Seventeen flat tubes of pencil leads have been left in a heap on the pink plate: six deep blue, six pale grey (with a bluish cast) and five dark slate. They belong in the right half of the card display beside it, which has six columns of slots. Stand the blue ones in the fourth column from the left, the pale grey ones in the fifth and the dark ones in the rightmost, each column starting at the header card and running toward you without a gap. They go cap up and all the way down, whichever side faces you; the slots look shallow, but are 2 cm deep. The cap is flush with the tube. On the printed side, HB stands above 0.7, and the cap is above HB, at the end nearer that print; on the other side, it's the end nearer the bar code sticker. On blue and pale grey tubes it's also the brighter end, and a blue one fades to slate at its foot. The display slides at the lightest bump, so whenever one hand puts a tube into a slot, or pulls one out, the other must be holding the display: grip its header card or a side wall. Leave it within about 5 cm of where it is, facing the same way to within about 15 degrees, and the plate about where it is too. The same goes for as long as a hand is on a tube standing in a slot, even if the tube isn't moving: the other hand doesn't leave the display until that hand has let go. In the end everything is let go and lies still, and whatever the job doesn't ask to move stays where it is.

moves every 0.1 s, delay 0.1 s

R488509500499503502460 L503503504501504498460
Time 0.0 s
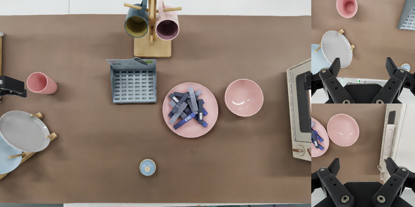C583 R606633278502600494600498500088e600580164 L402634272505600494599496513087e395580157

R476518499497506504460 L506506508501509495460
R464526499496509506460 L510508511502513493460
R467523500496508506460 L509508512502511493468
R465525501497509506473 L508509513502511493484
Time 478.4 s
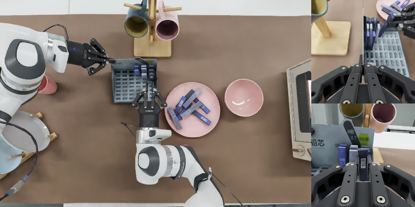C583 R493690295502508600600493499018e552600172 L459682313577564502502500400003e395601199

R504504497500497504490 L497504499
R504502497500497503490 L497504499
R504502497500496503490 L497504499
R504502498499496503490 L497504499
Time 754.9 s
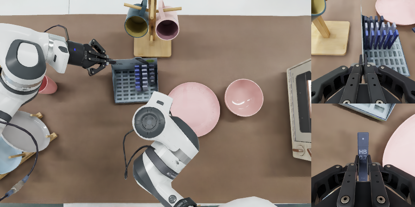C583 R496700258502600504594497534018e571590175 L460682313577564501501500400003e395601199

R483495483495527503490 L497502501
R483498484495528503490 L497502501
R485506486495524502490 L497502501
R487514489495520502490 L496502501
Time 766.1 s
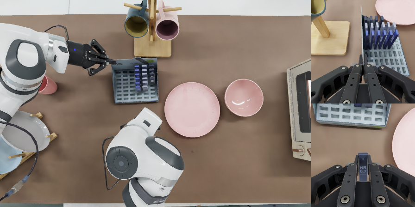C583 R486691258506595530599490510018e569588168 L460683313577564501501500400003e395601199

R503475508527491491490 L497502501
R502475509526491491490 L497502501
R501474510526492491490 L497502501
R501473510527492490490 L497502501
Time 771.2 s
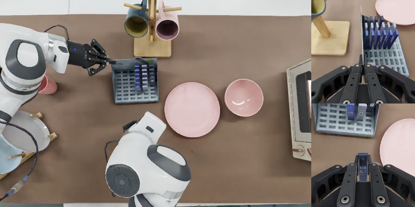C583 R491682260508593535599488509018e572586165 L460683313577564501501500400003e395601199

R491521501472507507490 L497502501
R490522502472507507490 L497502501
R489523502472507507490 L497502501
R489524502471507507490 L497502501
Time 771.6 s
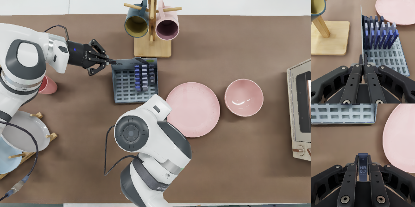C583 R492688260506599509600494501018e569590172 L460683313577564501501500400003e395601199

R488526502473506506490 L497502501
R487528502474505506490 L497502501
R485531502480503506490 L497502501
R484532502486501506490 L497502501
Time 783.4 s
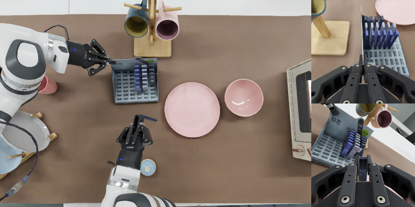C583 R485671262519532593583444503018e564587158 L460683313577564501501500400003e395601199

R498494496512497497490 L497502501
R498496498507497500490 L497502501
R498495499505497501490 L497502501
R498495499504497502490 L497502501
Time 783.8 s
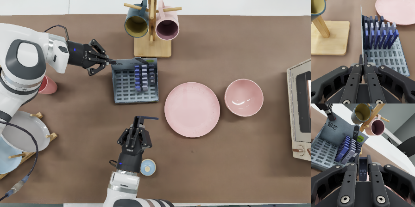C583 R485670261519522596579439498018e562588157 L460683313577564501501500400003e395601199

R499495499504497502490 L497502501
R500497498503498502490 L497502501
R501499497 L497502501
R502500497 L497502501
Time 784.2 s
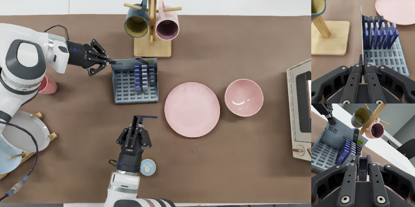C583 R484669261517519597580440497018e561588157 L460683313577564501501500400003e395601199

R502499498 L497502501
R502498499 L497502501
R502498500 L497502501
R502498499 L497502501
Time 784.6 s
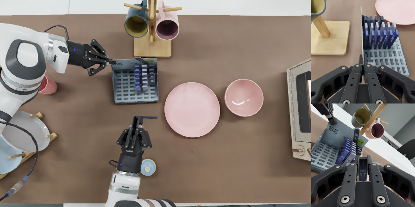C583 R484669261517518597580441497018e561588156 L460683313577564501501500400003e395601199

R501498499 L497502501
R501498499 L497502501
R501498499 L497502501
L497502501
L497502501
L497502501
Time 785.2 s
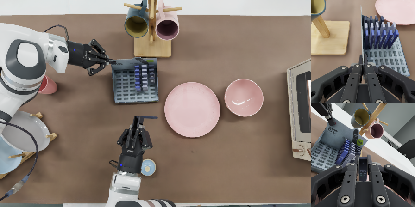C583 R484668261517518597581441497018e562588156 L460683313577564501501500400003e395601199

L497502501
L497502501
L497502501
L497502501
L497502501
L497502501
L497502501
L497502501
R504497507502498507490 L497502501
R509493515504497514490 L497502501
R514490522505496521490 L497502501
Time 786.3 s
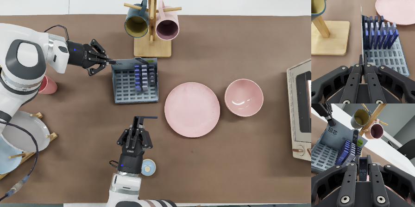C583 R484668261516517597582443497018e563588156 L460683313577564501501500400003e395601199

R520488527504496524490 L497502501
R523487528504496525490 L497502501
R523486528504495525490 L497502501
R522486527504495526490 L497502501
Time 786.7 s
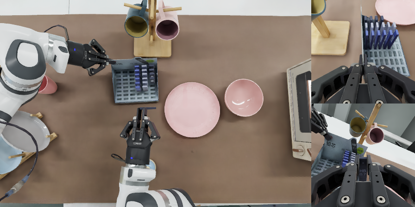C583 R488664269508514599593463498018e567586157 L460683313577564501501500400003e395601199

R521487527504495526490 L497502501
R519489527503496524490 L497502501
R516491526502496521490 L497502501
R513492522502497517490 L497502501
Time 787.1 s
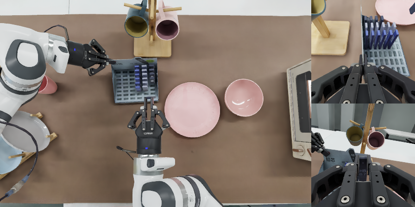C583 R493660277499510600599487502018e573584158 L460683313577564501501500400003e395601199

R508496519501498511490 L497502501
R505500517500499506490 L497502501
R502502515500500504490 L497502501
R500502516500500503490 L497502501
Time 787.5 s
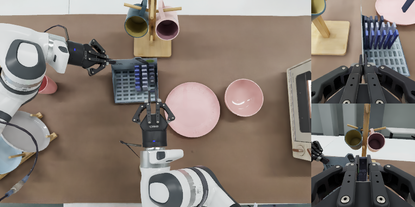C583 R496659281496509600600496504018e574583159 L460683313577564501501500400003e395601199

R499503517 L497502501
R498505518 L497502501
R497506520 L497502501
R496506519 L497502501
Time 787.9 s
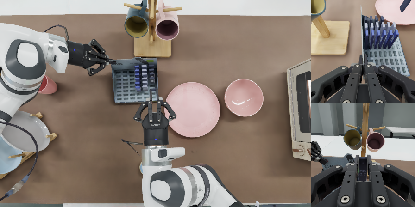C583 R497660282496509600600497504018e575583160 L460683313577564501501500400003e395601199

R495506518 L497502501
R494505516 L497502501
R493504515 L497502501
R493504515 L497502501
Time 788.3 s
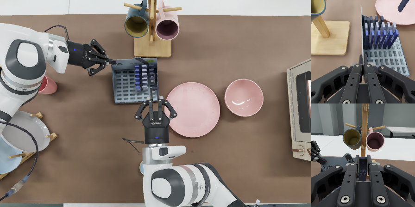C583 R497660283496509600600497504018e574584160 L460683313577564501501500400003e395601199

R494504515 L497502501
R495504513 L497502501
R496504510 L497502501
R497502505 L497502501
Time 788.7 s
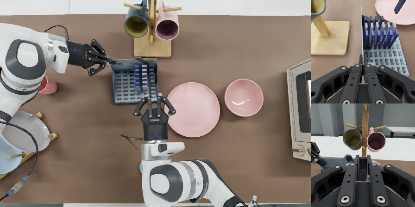C583 R496661286496509600600498504018e572585161 L460683313577564501501500400003e395601199

L497502501
R500498498 L497502501
R502497497 L497502501
R502497497 L497502501
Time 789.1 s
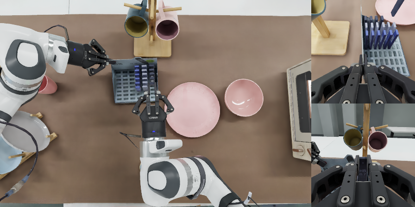C583 R495662288496508600600498504018e570586163 L460683313577564501501500400003e395601199

R502498497 L497502501
R502498497 L497502501
R502498497 L497502501
R502498497 L497502501
R502498497 L497502501
R502498497 L497502501
R502506499 L497502501
R502514500 L497502501
R502524503 L497502501
R501531505 L497502501
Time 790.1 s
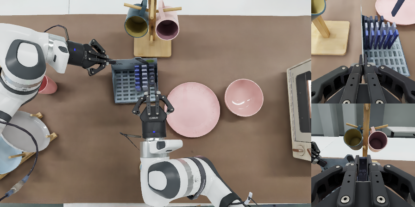C583 R495662287496508600600499504018e570586163 L460683313577564501501500400003e395601199

R499535509500501498490 L497502501
R498537511 L497502501
R497529511 L497502501
R495525512502501497490 L497502501
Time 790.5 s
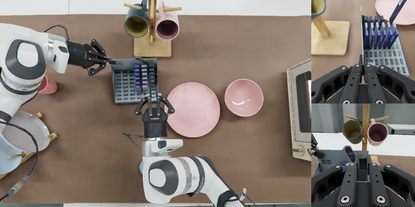C583 R496670287496510599600498505018e568587164 L460683313577564501501500400003e395601199

R493521513503501496490 L497502501
R493516513503502497490 L497502501
R493516513503502496490 L497502501
R493515513503502495490 L497502501
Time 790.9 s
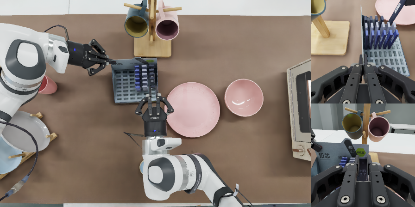C583 R496675288496511599600495505018e565589165 L460683313577564501501500400003e395601199

R494514512503502495490 L497502501
R495514511503502495490 L497502501
R495514511502502494490 L497502501
R495512510502502495490 L497502501
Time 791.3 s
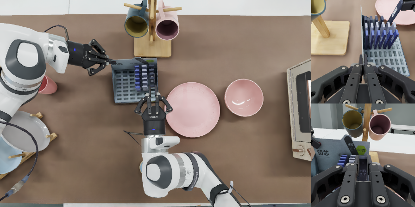C583 R495678289496510599600493504018e562591167 L460683313577564501501500400003e395601199

R495511510502502495490 L497502501
R496511509502502495490 L497502501
R496510509502502495490 L497502501
R496508509502502496490 L497502501
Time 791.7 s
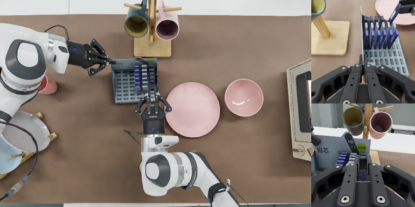C583 R495680289496510599600492505018e561592167 L460683313577564501501500400003e395601199

R496507509503502496490 L497502501
R496506508503502496490 L497502501
R497506508502502496490 L497502501
R496506508502502496490 L497502501
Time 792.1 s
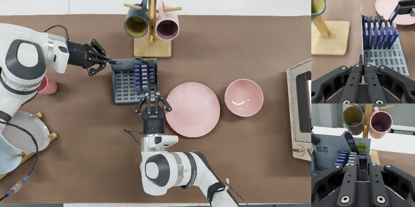C583 R495680290497510599600491504018e560592167 L460683313577564501501500400003e395601199

R496505507502502497490 L497502501
R497505505 L497502501
R499504502 L497502501
L497502501
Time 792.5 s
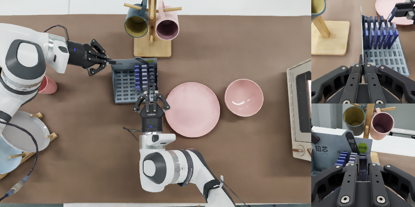C583 R494682291497507600599488503018e558594169 L460683313577564501501500400003e395601199

R503499499 L497502501
R504498499 L497502501
R503497498 L497502501
R503498497 L497502501
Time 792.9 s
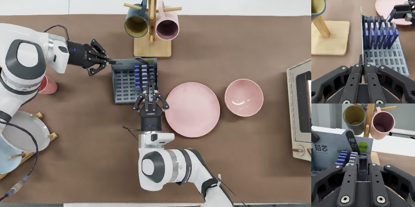C583 R493682292498507600599488503018e557595169 L460683313577564501501500400003e395601199

R502498497 L497502501
R502497497 L497502501
R502497498 L497502501
R502497498 L497502501
R502498498 L497502501
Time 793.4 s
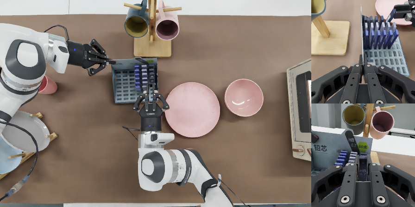C583 R494682292499508600599488502018e557595169 L460683313577564501501500400003e395601199

R502499498 L497502501
R502500498 L497502501
R502501498 L497502501
R502502498 L497502501
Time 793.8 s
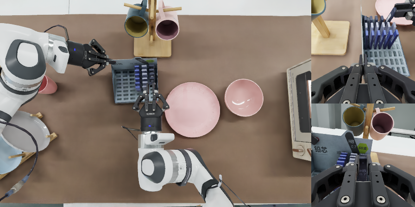C583 R494681292499508600599488502018e557595169 L460683313577564501501500400003e395601199

R502502498 L497502501
R501501498 L497502501
L497502501
L497502502
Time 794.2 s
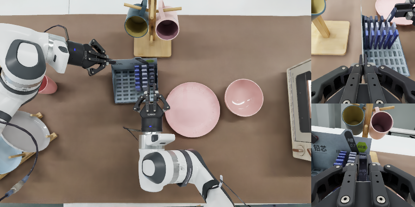C583 R494682291499508600599488502018e558594169 L460683313577564501501500400003e395601199

L497502501
L497502501
L497502502
L497502501
R499504501 L497502501
R499508501 L497502502
R499511501 L497502502
R499513501 L497502502
R498511502 L497502501
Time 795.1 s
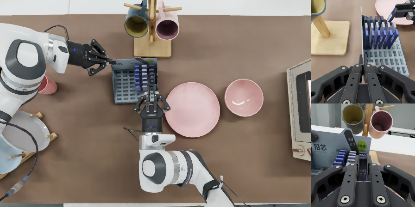C583 R495683291499508600599488502018e558594169 L459683313577564501501500400003e395601199

R498509503 L497502502
R497507504 L497502501
R497506504 L497502502
R497506501 L497502502
R497506499 L497502502
R497506497 L497502502
R498505495 L497502502
R497505495501500503490 L497502502
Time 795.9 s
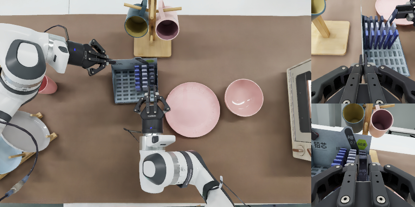C583 R494683290499509600599487502018e558594169 L460683313577564501501500400003e395601199

R495505496500499505490 L497502502
R494506497500499507490 L497502502
R493506498500499508490 L497502502
R495506499500499507490 L497502502
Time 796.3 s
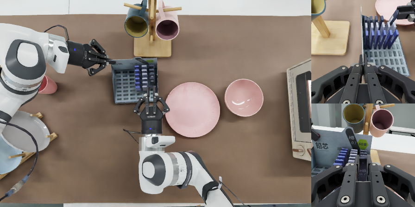C583 R494683289498509600599490503018e558594169 L460683313577564501501500400003e395601199

R496506499500499506490 L497502502
R499507500500499505490 L497502502
R503508501500498504490 L497502502
R505509501500498503490 L497502502
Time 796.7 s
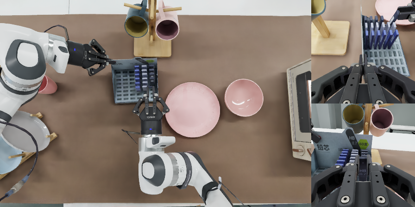C583 R494683289498509600600494502018e558594168 L460683313577564501501500400003e395601199

R506509501500498503490 L497502502
R505509502500498502490e504500507 L497502502
R505509502499498502490e505500507 L497502502
R505508503499498502490 L497502502
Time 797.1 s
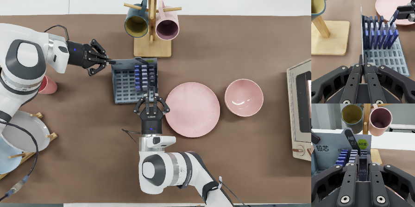C583 R494683289499509600600496502018e558594169 L460683313577564501501500400003e395601199

R505508503498497501490 L497502502
R504508502499497501490 L497502502
R503508501499497501490 L497502502
R502508500499497501490 L497502502
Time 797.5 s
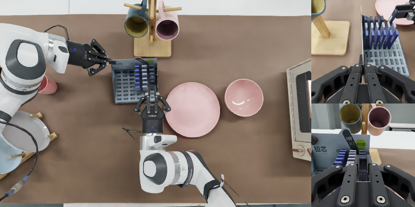C583 R495683290499509600600497501018e559594170 L460683313577564501501500400003e395601199

R501508500499497501490 L497502502
R501508500499497501490 L497502502
R501508500499497500490 L497502502
R501508499 L497502502
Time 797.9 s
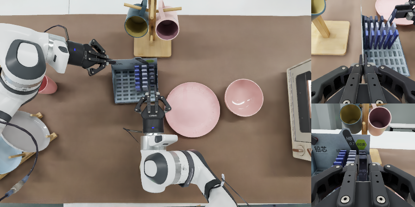C583 R495684290498509600600497503018e559594170 L460683313577564501501500400003e395601199

R501508499 L497502502
R501508499 L497502502
R501508499 L497502502
R501508499 L497502502
